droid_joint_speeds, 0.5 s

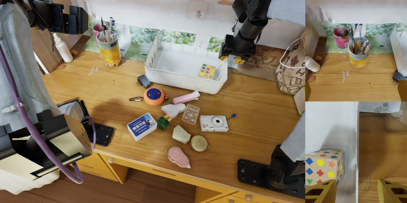R joints 25 109 92 -60 2 24, 376 -145 116, 22 6 -97, 1 -100 -6, 41. L joints 41 40 65 -65 32 24, 190 360 302, 84 2 -55, 3 -100 0, 93. Camera -198 20 560, 56 13 -82, 25 -97 1

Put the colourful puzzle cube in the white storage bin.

[0.00, 0.03, -0.11, 0.15, 0.00, 0.00, 0.57, 0.00, 0.00, 0.00, 0.00, 0.00, 0.00, 0.00]
